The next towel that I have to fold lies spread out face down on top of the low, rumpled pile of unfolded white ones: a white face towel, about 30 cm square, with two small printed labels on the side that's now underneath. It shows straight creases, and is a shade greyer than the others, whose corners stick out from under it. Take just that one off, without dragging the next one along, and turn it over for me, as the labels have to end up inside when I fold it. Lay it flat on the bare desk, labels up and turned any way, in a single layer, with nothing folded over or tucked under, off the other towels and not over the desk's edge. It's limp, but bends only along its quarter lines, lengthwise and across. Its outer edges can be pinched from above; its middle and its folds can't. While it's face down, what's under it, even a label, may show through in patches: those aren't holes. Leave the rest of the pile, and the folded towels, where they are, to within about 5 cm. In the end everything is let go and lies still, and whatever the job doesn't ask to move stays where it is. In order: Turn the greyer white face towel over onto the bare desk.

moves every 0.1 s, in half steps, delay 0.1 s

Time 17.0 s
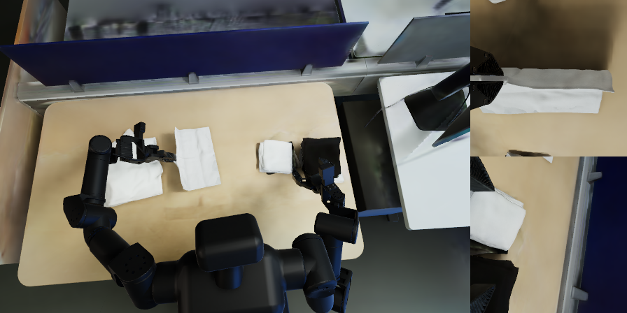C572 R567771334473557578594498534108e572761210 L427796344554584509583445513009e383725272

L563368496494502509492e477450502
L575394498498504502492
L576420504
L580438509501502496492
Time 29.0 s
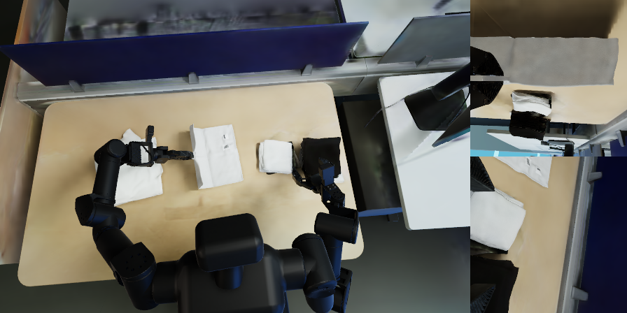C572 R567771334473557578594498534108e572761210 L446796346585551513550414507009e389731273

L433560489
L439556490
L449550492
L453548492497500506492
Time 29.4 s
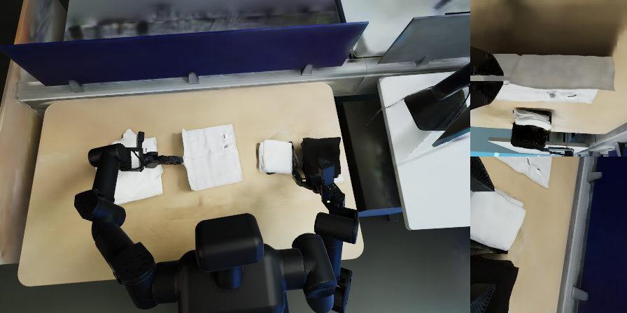C572 R567771334473557578594498534108e572761210 L432808343585551513551414507009e391730276

L457542493497500508493
L462534496499500508492
L466530496498500510492
L472526497498500510492
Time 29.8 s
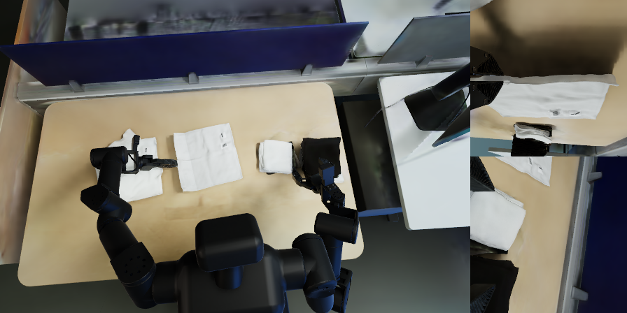C572 R567771334473557578594498534108e572761210 L424816342582556512555417509009e396730280

L480518499499500506492
L486512498
L492508499e500500500
L496504499e493500495
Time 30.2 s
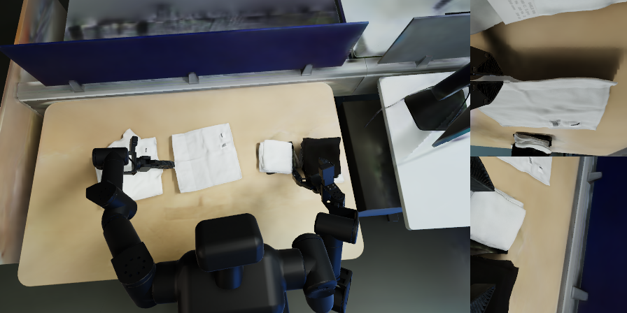C572 R567771334473557578594498534108e572761210 L421818342581558511557419509009e400730283

L503496505e487498492
L504498503e485496493
L504498503e485496493
Le485496493
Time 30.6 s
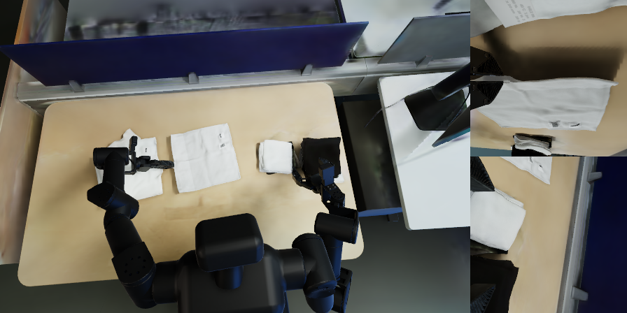C572 R567771334473557578594498534108e572761210 L421818342581558511557419509009e400730283

Le485496493
Le485494493
Le485494493
Le485494493
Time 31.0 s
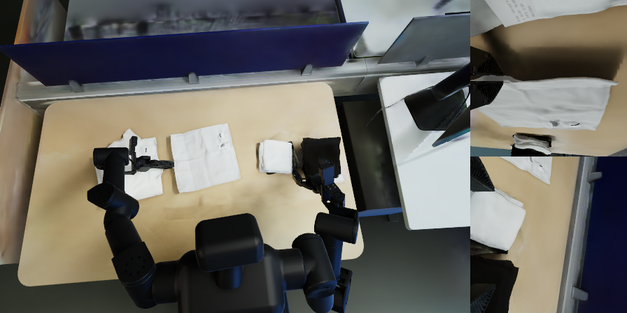C572 R567771334473557578594498534108e572761210 L421818342581558512557418509009e400731283

Le485494493
Le485494493
Le483494493
Le483494493
L498498500502500502516e484500487
L496496499500500502516e482500487
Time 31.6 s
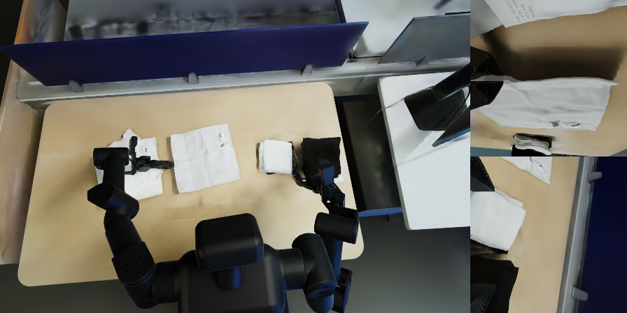C572 R567771334473557578594498534108e572761210 L421818342580559512558419509010e399730282

L477478494500500500522
L464462496500498500514
L452428494502500500518
L458402495502500500513
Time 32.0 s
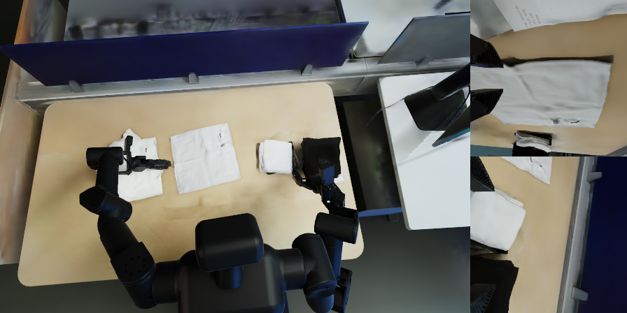C572 R567771334473557578594498534108e572761210 L416813341581558512557419510031e393728279

L472382499502500502512
L484376499502502502506
L493422503
L496474501
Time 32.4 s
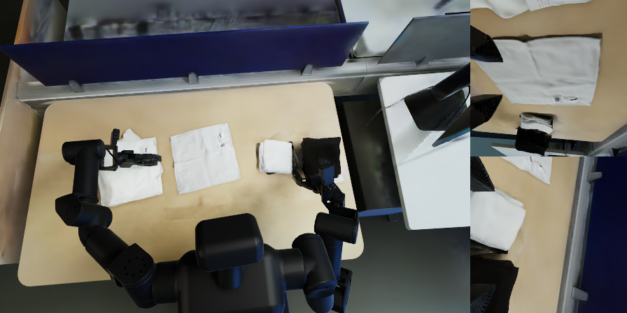C572 R567771334473557578594498534108e572761210 L411790341581558512557418509044e382721272

L501500496
L501500496
L499500496
L499500496
hold
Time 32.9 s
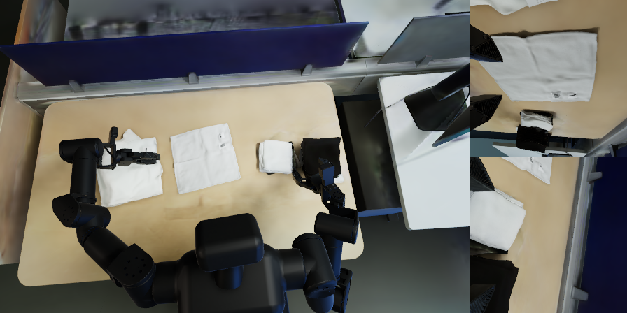C572 R567771334473557578594498534108e572761210 L411790341580558512558419509044e381720272

hold
hold
hold
hold
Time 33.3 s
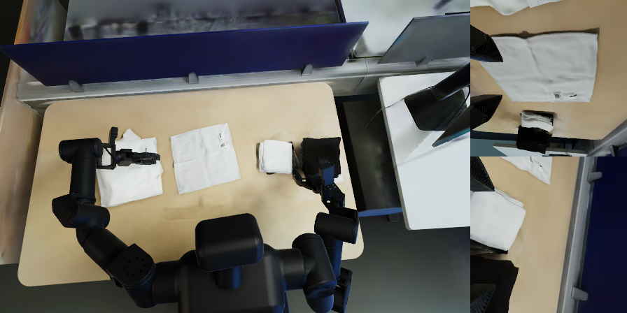C572 R567771334473557578594498534108e572761210 L411790340580559512558419509044e381720272

hold
hold
hold
hold
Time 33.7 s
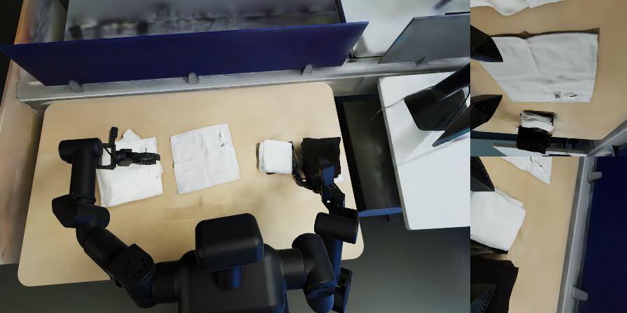C572 R567771334473557578594498534108e572761210 L411790340580559512558419509044e381720272

hold
hold
hold
hold
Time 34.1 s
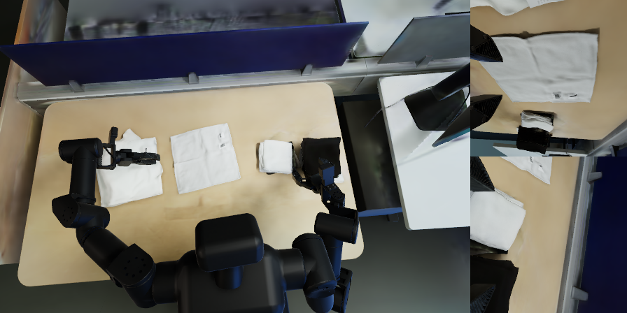C572 R567771334473557578594498534108e572761210 L411790340580559512558419509044e381720272

hold
hold
hold
hold
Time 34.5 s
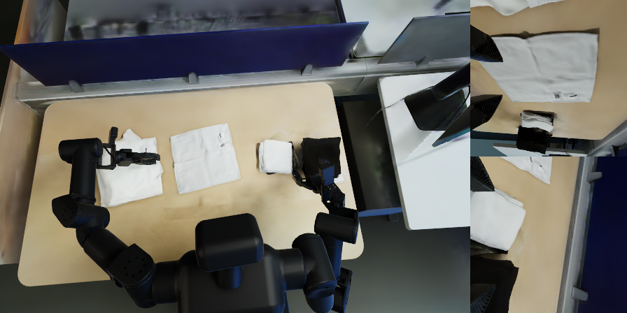C572 R567771334473557578594498534108e572761210 L411790340580559512558419509044e381720272

done
